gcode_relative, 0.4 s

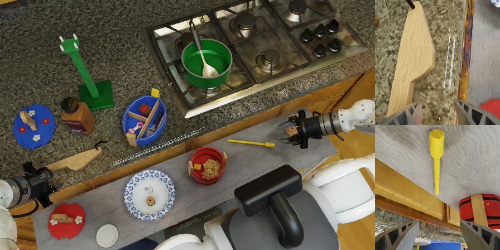R 271 -316 12, 41 65 -64, -84 54 0, 39. L 435 461 50, 32 -39 -87, -95 -12 -29, 32. Camera 1 194 977, 42 -20 -89, -43 -90 0

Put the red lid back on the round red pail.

T1 G91 G1 X0.0 Y0.0 Z0.0 A0.0 B0.0 C0.0 S40.0
T2 G91 G1 X-57.8 Y36.8 Z-17.2 A20.7 B9.7 C-12.6 S32.3
